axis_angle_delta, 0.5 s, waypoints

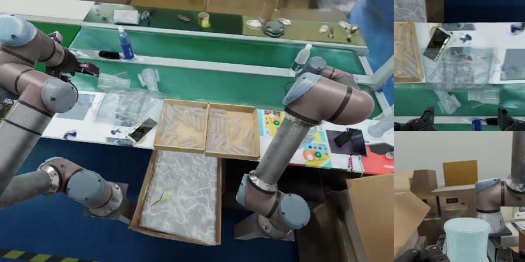R 372 -508 183, -98 -2 -21, 0 100 -9, 58. L 370 439 421, 46 -1 -89, 1 100 -1, 87. Camera -171 -30 1003, 51 3 -86, 11 -99 2

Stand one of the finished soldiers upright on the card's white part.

right position: -0.5 -0.5 -3.0; rotation: 0.45 0.74 0.50 10.8; gripper: 1.9
left position: 0.0 0.0 0.0; gripper: 8.7
